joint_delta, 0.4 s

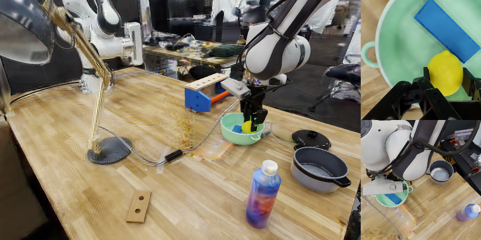R joints 10 36 -9 -119 10 152 106, 569 1 36, -3 -1 -100, 92 -40 -2, 45. Camera 217 588 428, 70 -52 -49, -61 -79 -2

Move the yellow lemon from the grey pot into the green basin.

R487502512492506522485513
